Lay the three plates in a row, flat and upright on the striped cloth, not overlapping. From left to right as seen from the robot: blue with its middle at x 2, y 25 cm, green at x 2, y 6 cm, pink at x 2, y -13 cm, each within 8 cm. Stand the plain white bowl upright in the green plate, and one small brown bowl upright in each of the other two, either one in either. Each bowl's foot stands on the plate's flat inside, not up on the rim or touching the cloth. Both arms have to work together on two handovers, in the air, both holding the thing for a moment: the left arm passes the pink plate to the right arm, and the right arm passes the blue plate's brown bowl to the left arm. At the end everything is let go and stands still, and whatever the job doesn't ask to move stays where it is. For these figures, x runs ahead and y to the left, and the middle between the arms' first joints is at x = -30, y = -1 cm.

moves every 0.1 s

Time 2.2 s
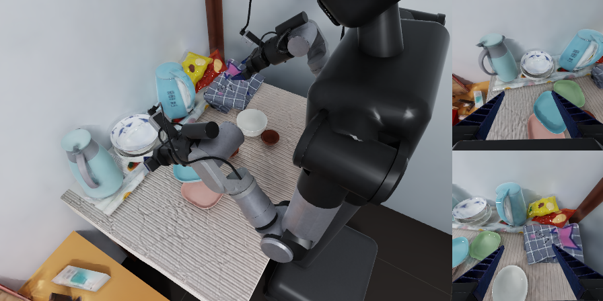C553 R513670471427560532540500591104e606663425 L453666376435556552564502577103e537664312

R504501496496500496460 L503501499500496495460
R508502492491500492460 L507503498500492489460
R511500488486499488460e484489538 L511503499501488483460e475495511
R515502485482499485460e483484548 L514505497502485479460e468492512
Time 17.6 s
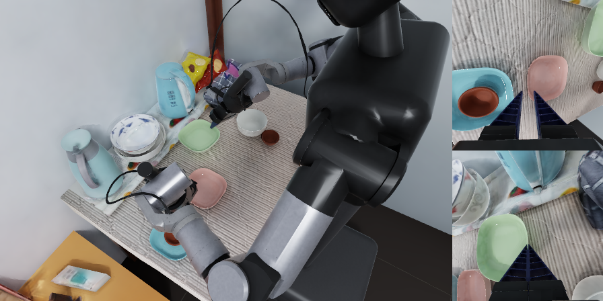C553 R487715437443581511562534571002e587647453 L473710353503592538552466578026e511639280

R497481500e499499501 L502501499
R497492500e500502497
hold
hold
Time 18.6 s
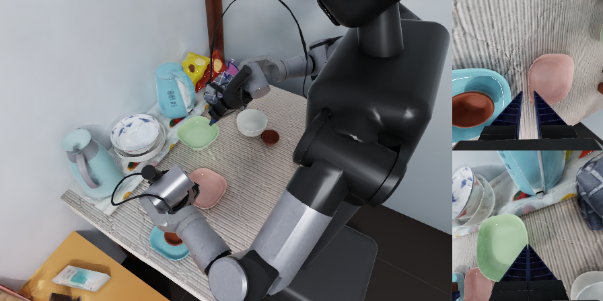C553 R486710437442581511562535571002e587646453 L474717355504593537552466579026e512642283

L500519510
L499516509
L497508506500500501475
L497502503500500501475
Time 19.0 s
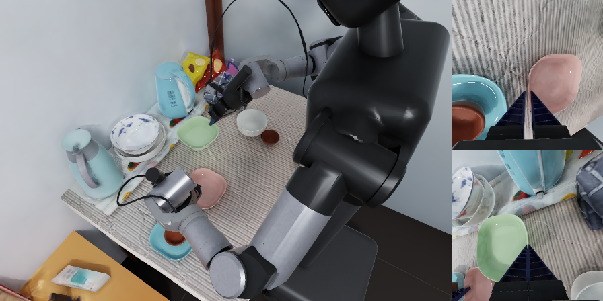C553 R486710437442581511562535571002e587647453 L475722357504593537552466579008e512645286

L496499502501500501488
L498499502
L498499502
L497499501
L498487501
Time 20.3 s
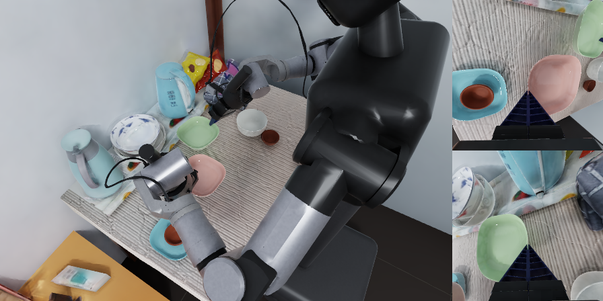C553 R486710437442581511562535571002e587647453 L474701357503593538552466578002e508638281

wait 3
R507500488500498499499 L496498492
R514500475500496499499 L491497483500499500499
R524501455500494500499 L483496469499497500499
R531501443500492500499 L480496463499497500499
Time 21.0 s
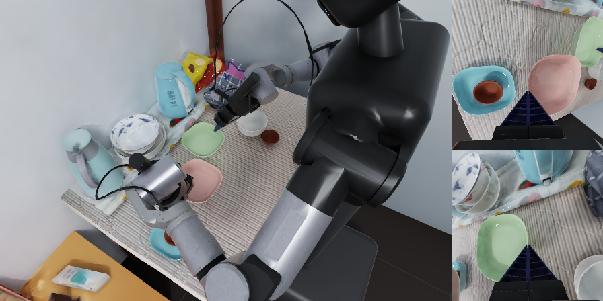C553 R491709429442581509559534573002e589649452 L471699351504592538551466579002e509636279

R533507438499491499499 L481496469499497501499
R531511443499491500499e517518477 L487498479
R521523463499494499499e516516479 L493499491
R512533481 L496499497
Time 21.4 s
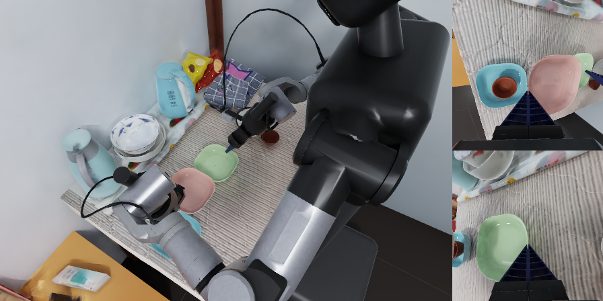C553 R502715406441581501549535580002e596655444 L466698342502593537550467580002e510633275

R504527497
R504519499
R501508501500500500525
R502504500500500500525
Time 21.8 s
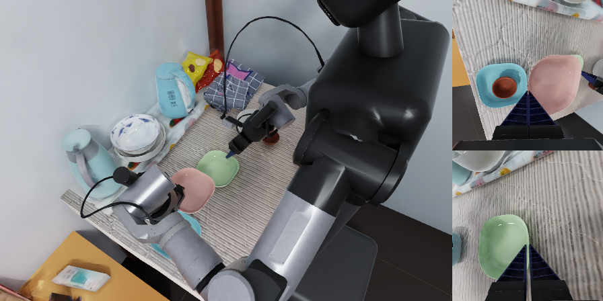C553 R503721406441581501550535580015e597657442 L466698342502593537550467580002e510633275

R501501500501500500518
R502501501
R502501500
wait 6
R507490500
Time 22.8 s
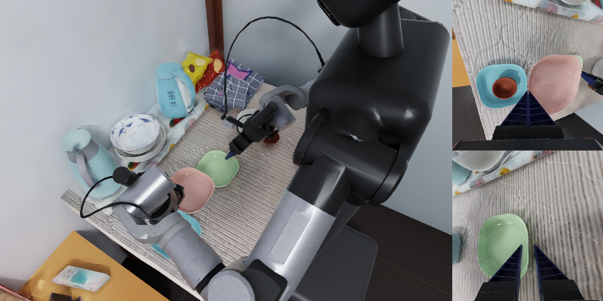C553 R503722406441581502550534580026e597657442 L465698342502593537550467580002e510633275

R514481500
R520466507499499498500
R524456517499499495500
R523463535500498493500
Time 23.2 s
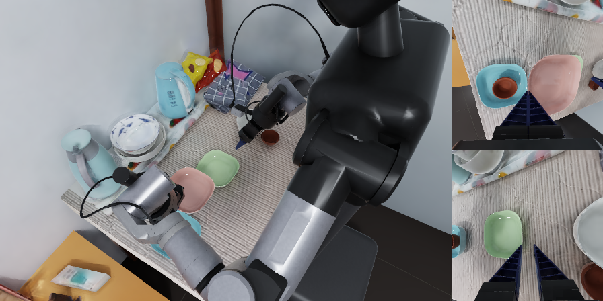C553 R514709411448585500551531580026e602652450 L465698342502593537550467580002e510633275

R522475546500497492500
R525487556501498491500e519477530
R525491555500497491500e521477525
R528495555499498490500
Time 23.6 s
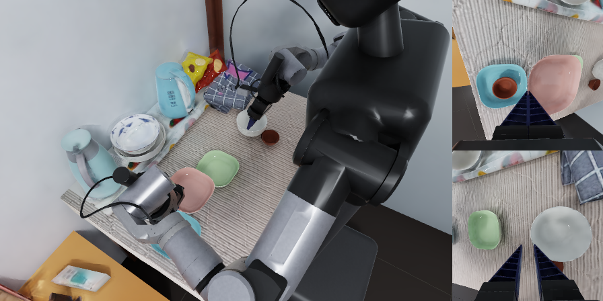C553 R524705429459591497551525582026e608644461 L465698342502593537550467580002e510633275

R527494558500499490500
R526495555501499491500
R525496553501498491500
R519497540500499493500
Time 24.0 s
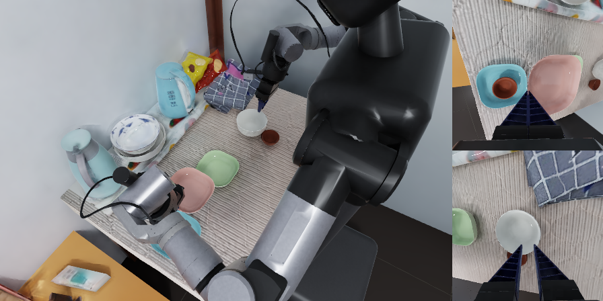C553 R536703450473596496551518584026e615632470 L465698342502593537550467580002e510633275

R512497529500500495500e505492504
R504497514e502499500
R500499505
hold
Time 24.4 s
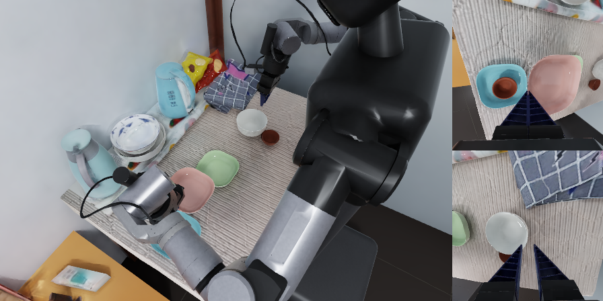C553 R540702458477597496552515584026e615630471 L465698342502593537550467580002e510633275

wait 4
R498509499
R496517498
R496524498
R495526499
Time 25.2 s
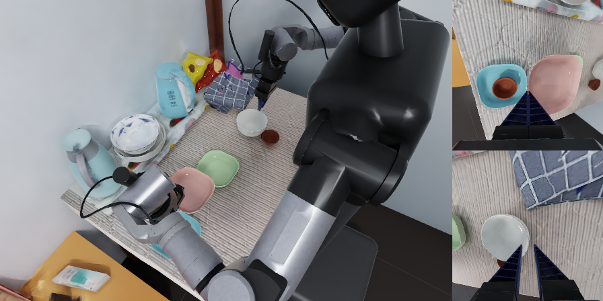C553 R538710457477597496551516584026e614633469 L465698342502593537550467580002e510633275

R496524499
R496520499500500501500
R498510500501500501474
R501504500500500500474
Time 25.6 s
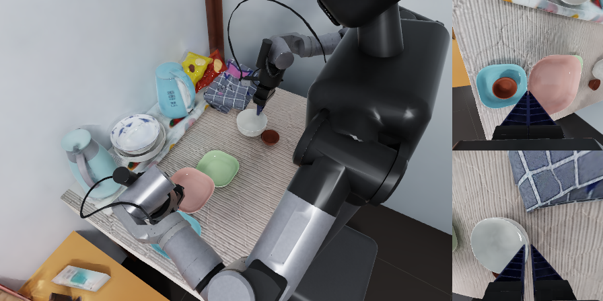C553 R536716457476597496551516584008e613636467 L465698342502593537550467580002e510633275

R500500500500500500487
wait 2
R500499500
R498486502
R496472504
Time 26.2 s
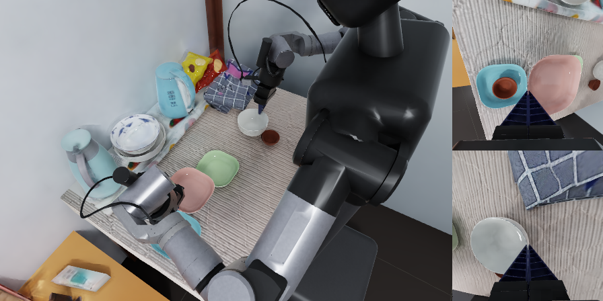C553 R537713457478597495552516584003e613635468 L465698342502593537550467580002e510633275

R491465505
R493468504
R496481502
R496492502e498502499
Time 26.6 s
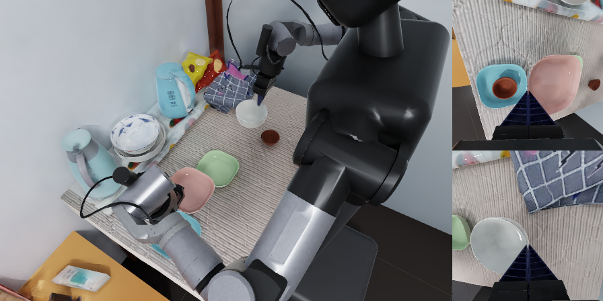C553 R536704458477597496551516584003e612632470 L465698342502593537550467580002e510633275

R498498500e499504498
R498499500
hold
hold
R492499488
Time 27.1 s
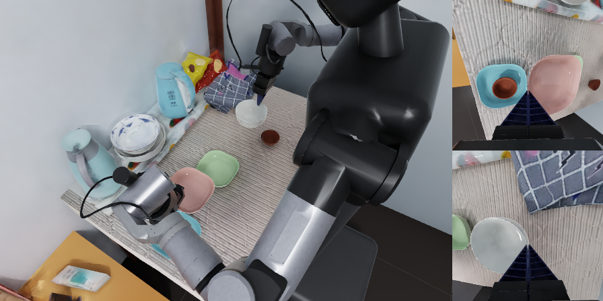C553 R535703458477597496551516584003e612633470 L465698342502593537550467580002e510633275

R484499476
R472498455
R466498446
R463498438
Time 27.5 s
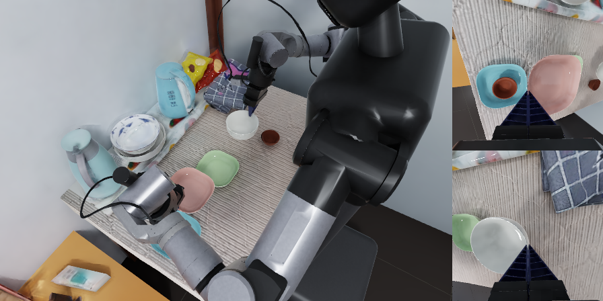C553 R524703440477597496552516584003e598639464 L465698342502593537550467580002e510633275

R463498441
R463499441
R463499441
R466504444
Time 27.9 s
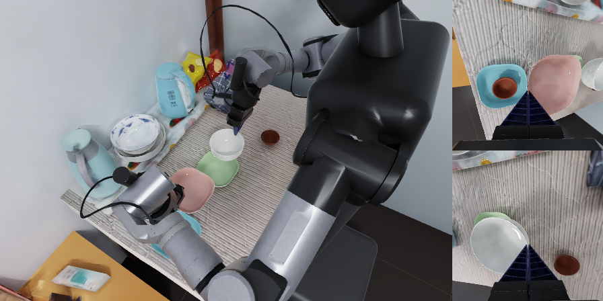C553 R509704415476597496552516584003e579644452 L465698342502593537550467580002e510633275

R467509447
R479521467e475498478
R490530484e490499490
R499526499
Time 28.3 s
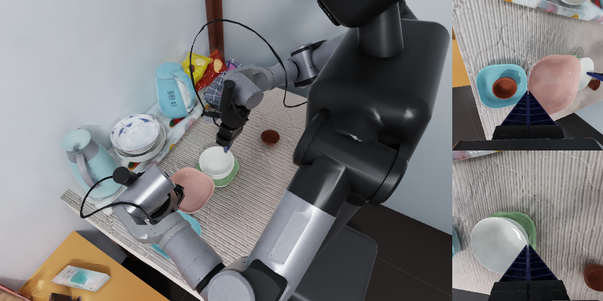C553 R502711404476597496551517584003e569644443 L465698342502593537550467580002e510633275

R500516499
R500507499500500500524
R501502499500500499524
R501501499500500500517
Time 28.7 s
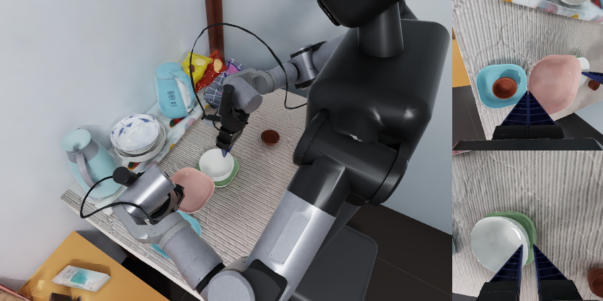C553 R502715403476597496552516584024e570645442 L465698342502593537550467580002e510633275

hold
Re498497502
Re498497502
hold
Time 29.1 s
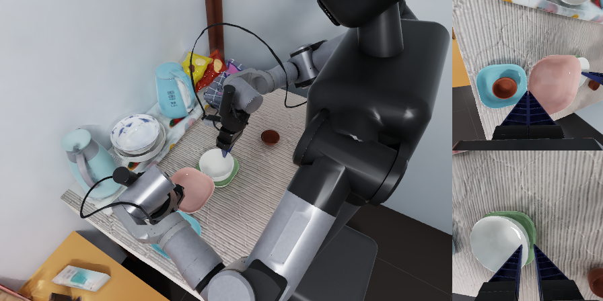C553 R502715403476597496552516584025e569645443 L465698342502593537550467580002e510633275

hold
hold
R503486501 L507501511
R506472501 L514501523
R505452503495500505500 L526501542501500499499
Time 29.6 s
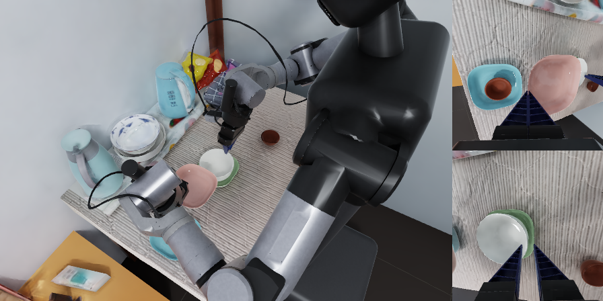C553 R504707404476597495551517584025e570643446 L469699348501593537548467581002e509635278

R506441504490500509500 L532501552
R505451505490500509500 L536502556
R503465503491500508500 L535501555
R502484501495500504500 L528500542
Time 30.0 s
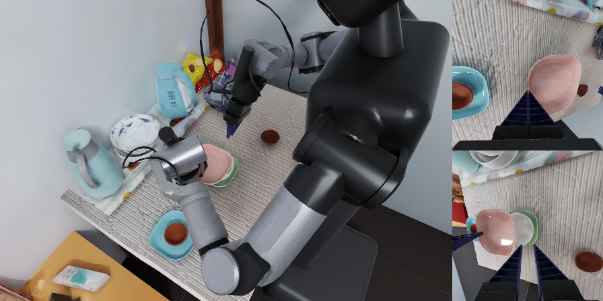C553 R505690406465592483549533581025e577641454 L482700369502593538548466581002e508642288

R501495501e503493509 L520500530e500513522
R502500498e500494506 L509501513e502508512
L505500505
hold
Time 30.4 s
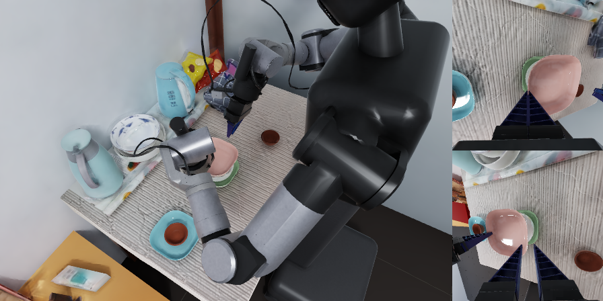C553 R505689406465592483549534581025e577640456 L485700375502593538548466581002e508645292

hold
hold
R495512497
R491523494
R492528494
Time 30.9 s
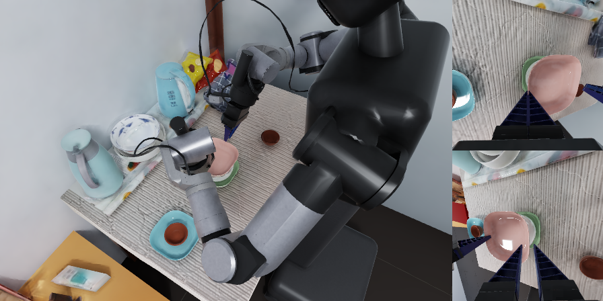C553 R503694404464592483548534581025e577641454 L485700375502593538548466581002e508645292

R493528494
R496517497500501500475
R501507499500501500475
R501501500500500500487
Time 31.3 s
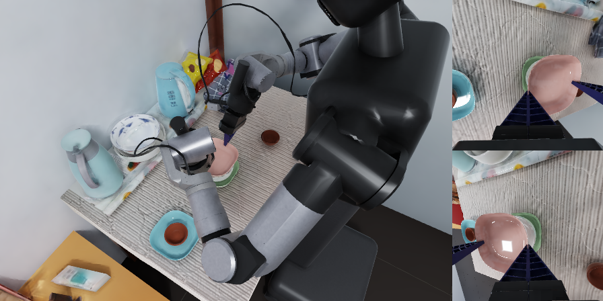C553 R501700403464592483549534580002e577643452 L485700374502593537549466581002e508645293

hold
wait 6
L500499500501499500525
L500499500501499500525
L499499500500499500517
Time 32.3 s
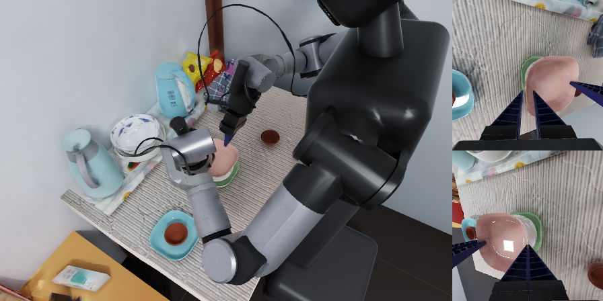C553 R502700403464592482548534580002e577643452 L486699375502592538548466581025e508645292

hold
L498488493
L498476487
R507502515 L487480469
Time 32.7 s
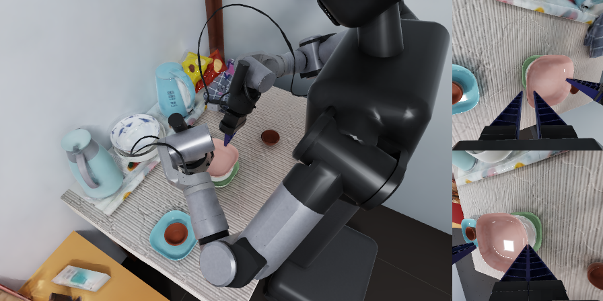C553 R501700403464592483548534581002e577643452 L485695373502592538548466581025e507643291

R514504528 L479492453e505478463
R525508548 L472507443e512480460
R531508557 L470516442
R535510565 L470521441
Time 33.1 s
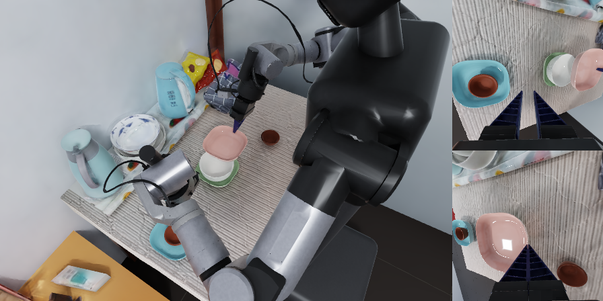C553 R511702423464592483547534581002e592640462 L474696349503592538549466580025e511636276

R535509563499502499499e551491518 L470520441500499500500
R529520553e541497507 L470520442
R523532543 L469520441
R515540522 L470519443
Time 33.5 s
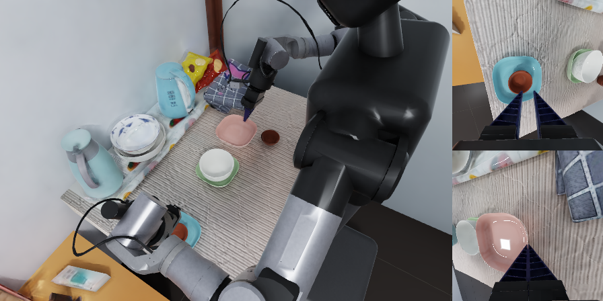C553 R521709441464591482547535581002e607638466 L464704329503592538551466579025e514632271

R508542510 L471519444
R504531499 L477514458
R504521500 L482509470
R501509500500500500525 L490503486e497503505
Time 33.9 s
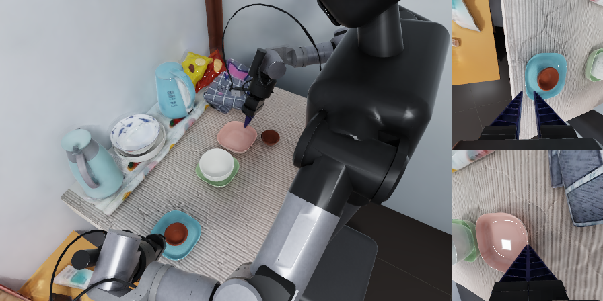C553 R522721443464592482549535580005e607641463 L454710311502593538549466580025e511631272

R503504500500500499525 L497501495
R503502501500501499518 L500499502
R502502501
R502501501
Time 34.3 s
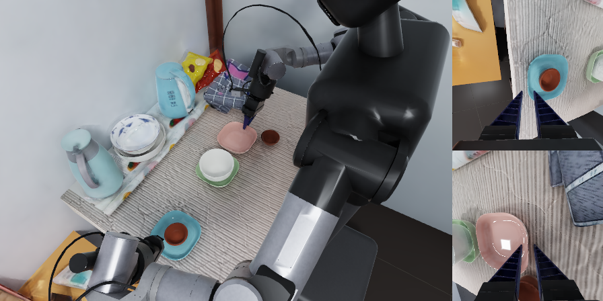C553 R522722443464592483549534580026e607641463 L453710310502592538549466580025e511632272

R502501500
R502501500
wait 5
R505488502 L501508503
R509477505 L501515506
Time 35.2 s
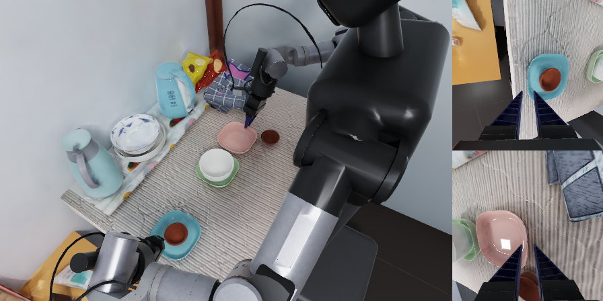C553 R524721444465592483550534580026e608641464 L454711311502593538549466580025e511632273

R527472500498498498500 L500521509
R545473494495496494500 L499523510
R555483488494496491500 L500521509
R555490486494495491500 L500518507
